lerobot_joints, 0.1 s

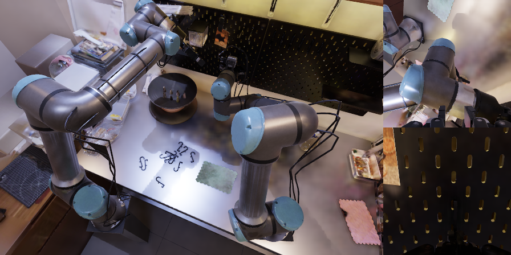R joints 104 -67 108 -200 -121 -168, 690 -197 321, 90 -31 -31, -33 -95 -1, 4. L joints 62 -70 69 -97 -145 39, 534 -24 455, -32 -76 -57, 84 5 -54, 27. Camera -192 -24 1038, 56 3 -83, 6 -100 0
{"right_j1.pos": 103.8, "right_j2.pos": -67.0, "right_j3.pos": 108.4, "right_j4.pos": -200.2, "right_j5.pos": -121.0, "right_j6.pos": -168.2, "right_grip.pos": 5, "left_j1.pos": 61.6, "left_j2.pos": -70.2, "left_j3.pos": 68.6, "left_j4.pos": -96.5, "left_j5.pos": -145.2, "left_j6.pos": 39.4, "left_grip.pos": 31}

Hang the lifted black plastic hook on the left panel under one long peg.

{"right_j1.pos": 103.7, "right_j2.pos": -66.6, "right_j3.pos": 108.3, "right_j4.pos": -200.3, "right_j5.pos": -120.8, "right_j6.pos": -168.3, "right_grip.pos": 0, "left_j1.pos": 61.6, "left_j2.pos": -70.2, "left_j3.pos": 68.6, "left_j4.pos": -96.5, "left_j5.pos": -145.2, "left_j6.pos": 39.4, "left_grip.pos": 30}
